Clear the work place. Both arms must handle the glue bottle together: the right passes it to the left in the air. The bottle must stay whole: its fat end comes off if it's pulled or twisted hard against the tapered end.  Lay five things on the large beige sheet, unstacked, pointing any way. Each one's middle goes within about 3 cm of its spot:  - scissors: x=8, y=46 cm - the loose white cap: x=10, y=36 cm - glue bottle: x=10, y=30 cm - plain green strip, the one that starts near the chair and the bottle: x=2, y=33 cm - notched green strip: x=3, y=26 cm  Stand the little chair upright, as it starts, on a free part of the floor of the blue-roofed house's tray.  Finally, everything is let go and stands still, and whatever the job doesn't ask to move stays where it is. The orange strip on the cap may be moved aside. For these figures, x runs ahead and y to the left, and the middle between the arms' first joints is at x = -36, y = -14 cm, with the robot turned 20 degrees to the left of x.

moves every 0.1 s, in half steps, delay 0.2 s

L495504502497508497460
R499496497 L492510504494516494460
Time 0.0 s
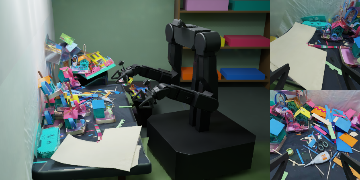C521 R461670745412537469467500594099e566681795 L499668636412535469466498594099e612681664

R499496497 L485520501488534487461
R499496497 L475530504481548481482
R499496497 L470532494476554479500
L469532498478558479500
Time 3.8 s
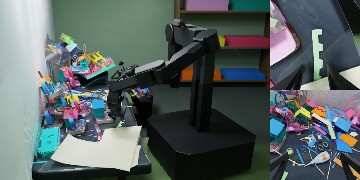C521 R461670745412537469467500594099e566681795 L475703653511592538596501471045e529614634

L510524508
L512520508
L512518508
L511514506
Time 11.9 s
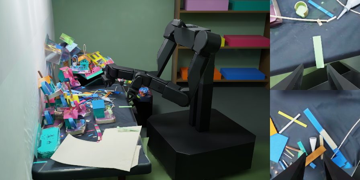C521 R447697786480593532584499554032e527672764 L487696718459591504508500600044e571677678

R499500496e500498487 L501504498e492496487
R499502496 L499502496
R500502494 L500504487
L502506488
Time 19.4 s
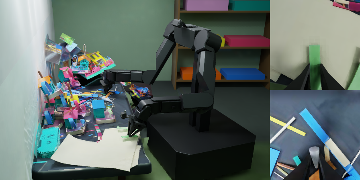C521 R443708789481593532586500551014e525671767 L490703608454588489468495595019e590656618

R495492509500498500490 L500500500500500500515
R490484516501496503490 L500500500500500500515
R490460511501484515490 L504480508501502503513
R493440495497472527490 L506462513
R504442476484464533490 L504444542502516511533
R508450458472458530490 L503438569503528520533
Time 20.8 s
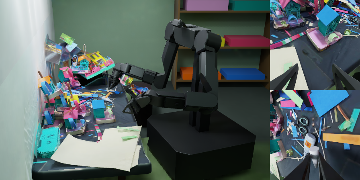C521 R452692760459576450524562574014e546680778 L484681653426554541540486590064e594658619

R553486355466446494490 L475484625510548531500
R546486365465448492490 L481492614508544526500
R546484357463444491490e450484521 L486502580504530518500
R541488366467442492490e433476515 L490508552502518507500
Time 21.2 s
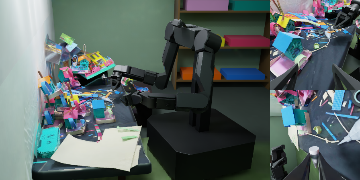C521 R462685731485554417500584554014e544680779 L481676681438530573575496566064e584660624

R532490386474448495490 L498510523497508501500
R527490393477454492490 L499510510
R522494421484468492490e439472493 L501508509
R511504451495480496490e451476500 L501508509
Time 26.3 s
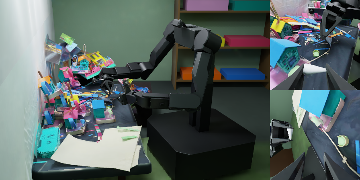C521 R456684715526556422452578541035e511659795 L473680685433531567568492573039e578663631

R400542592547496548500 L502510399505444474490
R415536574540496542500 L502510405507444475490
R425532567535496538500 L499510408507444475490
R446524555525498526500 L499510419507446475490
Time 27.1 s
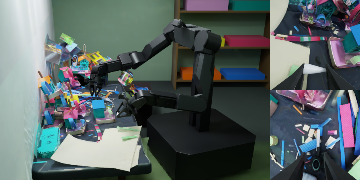C521 R428696736487590458420515558035e497641800 L472688640423564500480476595039e585670638

R495500515 L486514391506442472490
R495500515 L489524394506444470490
R495500515 L487530398506446472490
R495500513 L493548419504458478490
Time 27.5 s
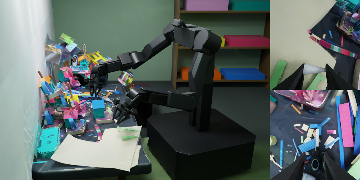C521 R427696736487590459420515558035e496640800 L470689619442577472438481577039e572668641

R495500507 L498566440505470480490
L506570470505484485490
L507558487503494491490
L505530498
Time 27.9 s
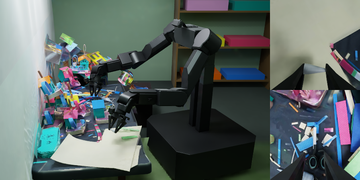C521 R427696738486590460420514559035e496640801 L468696604461583460419489557039e560661641

L503514503
L499504502
L499504504
L499504502
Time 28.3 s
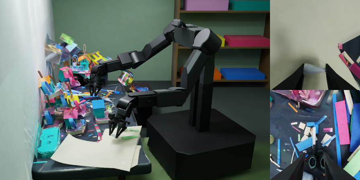C521 R426696738486591460420514559035e496640801 L469700603464584459417492556039e559661641

hold
hold
hold
hold
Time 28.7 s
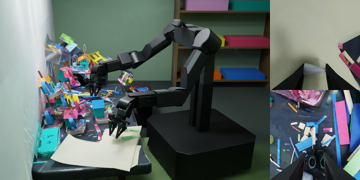C521 R426696738486590460420514559035e496640801 L469701603464584460417491556039e558661641

R499508485 L499500502500500500515
R495516471 L499500502500500500515
R498532463 L502478505500500500512
R505546455 L508458507
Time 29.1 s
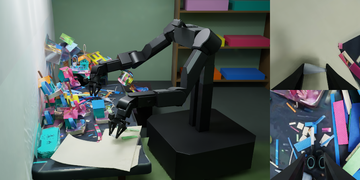C521 R425697739485591461421513560035e496640800 L469701603464584460417491556046e558660641

R511548470498498495500 L507442505
R509540486 L508444501495502502500
R504528495 L512466489493500502500
R504522489 L511484481491498501500
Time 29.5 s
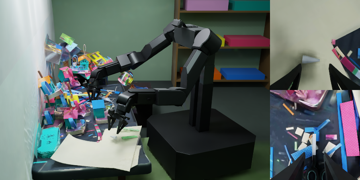C521 R425704734485590460421514559035e494640795 L469695607464586464417489555052e558660641

R507516479 L511498487494498498500
R510516478 L513500488
R511516481 L512502489
R513514481 L511502487
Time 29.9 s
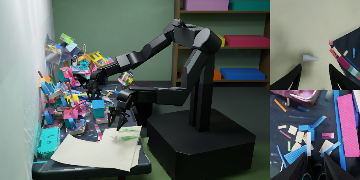C521 R424707736485590460421513560035e494639793 L469691607464586463417489555052e559660640

R512512483 L510502491
R513510481 L508502494
R512510483 L507504498
R512510483 L504504501
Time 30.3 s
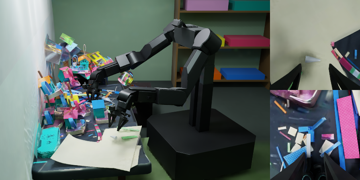C521 R423707735485590460421513560035e493639793 L469691605464585461417490555052e559660640

R512510483
R511510487
R509510493
R510510497
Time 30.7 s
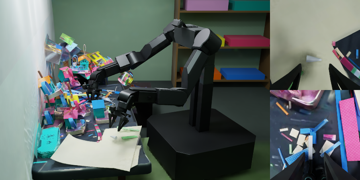C521 R423707734485590459421514560035e493639792 L470691605465585461417490555052e559660640

R510510497
R510510497501498498465
R510510497501498498465
R507506498501498498480
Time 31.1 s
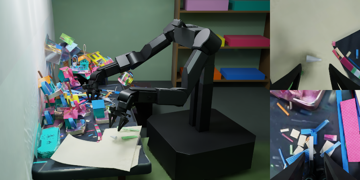C521 R424707733485590459421514559028e493639792 L470691605465585461417490555052e559660640

R503504503501500498492
R503504503501500498493
R501504503501500498493
R501504503
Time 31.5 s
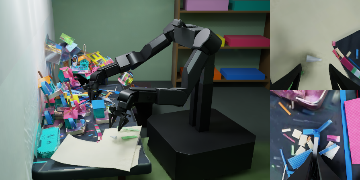C521 R424707733486590459420514559008e493639791 L470691605465585461417490555052e559660640

R501504503
R501504503
R501504503
R501504503
R501504503
R501502503
R501504503
R501486503 L504498518509504505533
R501468503 L509496539515510512533
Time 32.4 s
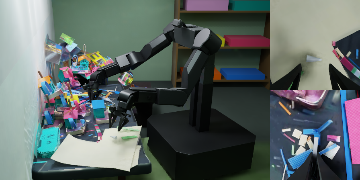C521 R424707733486590459420514558008e493639791 L470691605465585461417491555052e560661640

R498420499 L517492583532518524519
R492374499494500504493 L526486611548522532500
R482352498487504508493 L529474623552524538500
R486356491479506505493 L524468629553526542500
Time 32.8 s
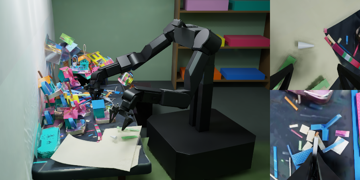C521 R429704732493592462421518559008e495641793 L473692617454586480424473560084e567666643

R508396477471508498493 L520468634555526543500
R521428471467512492493 L526474630556526539500
R543454469459516479493 L528478625557524537500
R552454455450518474493 L529480621556524535500
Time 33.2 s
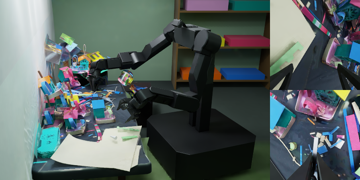C521 R430684728494586449427531561008e497642798 L479688643432570524450433554084e582676654

R555446441445520474493 L530482625558526535500e549522564
R561440428443518476493e547552498 L530482625558524535500e548516555
R561440430443518476493e551552495 L530498613546522527500
R557446446449518476493 L524498617547522523500
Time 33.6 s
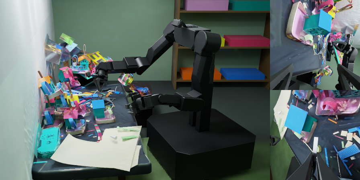C521 R442680719502564423449567555008e507653800 L486681668426531560482406528084e592681667

R557452442445520474493 L513500589537516515500e517504525
R563458437443520476493 L507506558523508506500e515500493
R561474441444520474493 L507512522508506501500
R559486447444522472493 L502510501
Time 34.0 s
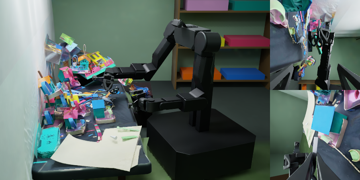C521 R455675707499532405475592531008e521666796 L490679688433501574501400502084e598683675

R548500455452520474493 L497506497
R541506462459516479493 L497502497e504498472
R518504479471514486493 L497502497e505496468
R503506491482510490493 L503508499
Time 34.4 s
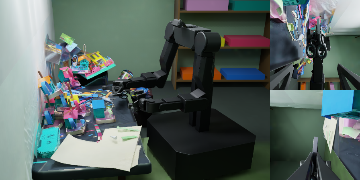C521 R469677695489498401498600498008e539678785 L491679689433499574501400500084e599683673

R490494503491506497493 L497500503
R485488507 L495496502
R484484509 L495496502
R485484507 L497496503
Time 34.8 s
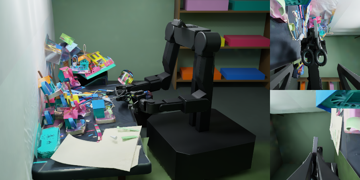C521 R472680692485489402505599488008e546680780 L491681689434500575500400500084e600682670

R487484508 L497496501
R487484508 L499496502
R487486506
R492488506
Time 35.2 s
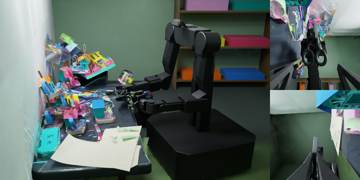C521 R471680693484488402505599487008e546680780 L491681689433500575500400500084e600682670

R494492504
R495494502
R495496502
R496496501
R497498501
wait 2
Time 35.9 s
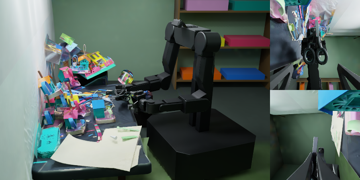C521 R471679693483487402505599486008e546680780 L491680689433499575500400499084e600682670

hold
L492498512
L482496526
L471498539
L462496548498502499500e464498504
L466496537e469496493
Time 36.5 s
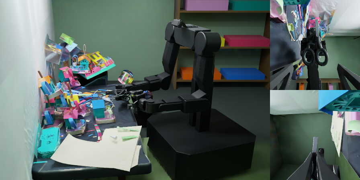C521 R471679693483487402505599486008e546680780 L490680691433499574501400499084e599682670

L480498521
L487504508
L490504503
L492500504
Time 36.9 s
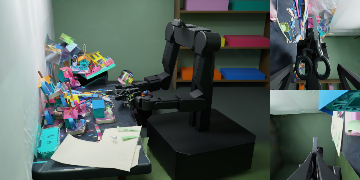C521 R471679693483487402505599486008e546680780 L485679698434499575501400499084e595682671

L493500502e494498487
L493498502500500500460e494498487
L496500499498502499460
L496502492496500501473
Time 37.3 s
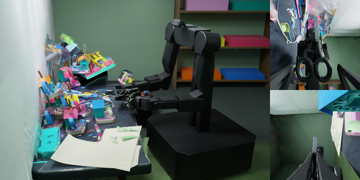C521 R470679693483487402504599486008e546680780 L484680699433499575500400499077e595682670

L496498492497500501480
L496496494497498501481
L497498497497498501481
L497496497
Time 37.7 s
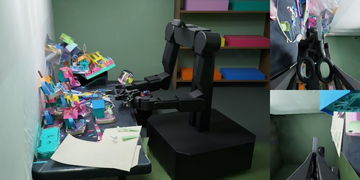C521 R470678693483487402504599486008e546680780 L484680699434500575499400499063e594682670

L497500497
hold
hold
hold
hold
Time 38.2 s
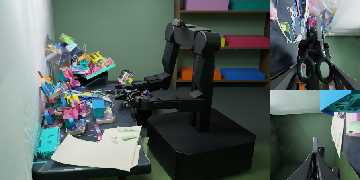C521 R470678693483487402504599486008e546680780 L484680699434500575500400500063e594682669

hold
R500498500500500500518
R500498500500500500518
R500500500500500500514
L504502506
L504502506
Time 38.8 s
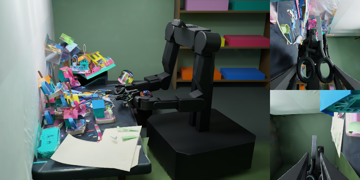C521 R470678693483487402504599486023e546680780 L483680698433500574500400500063e594682669

L504504506
L504504506
R502502518 L504504506
R504506536502502501500 L502502505
R500512559513510498540 L511502487
R499516570523514495540 L520502469496500499490
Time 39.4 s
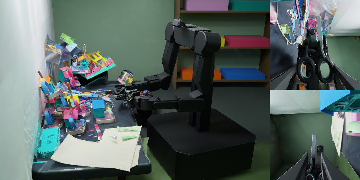C521 R470678694483488402504599487024e546680781 L483680698433500575500400500063e594682668

R491508562537520498529 L519510416480494491490e523490434
R482504551547526498510 L519514373466492488490e525480407
R483490541549528500500 L507510348453490488490
R485490537552528502500 L486500347450488486490
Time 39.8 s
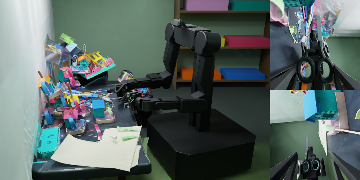C521 R468686708470513405512599510065e550680790 L487683689433510574494401508063e596680662

R491492533551526499500 L479488350447490488490
R487490531551526499500 L481494349445490487490
R479486529551526499500 L486502353447492483490
R475482523551526499500 L488510356447490481490
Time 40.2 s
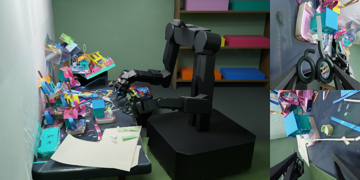C521 R464691719453553429525585547067e547679794 L486687658431544558480412543063e596673641

R476490525551526499500 L487514351448488479490
R479498524552524497500 L490516350449488478490
R479508531555526494500 L488514349448490479490e464448447
R473514533558528493500e425466444 L488514347450488480490e460450456
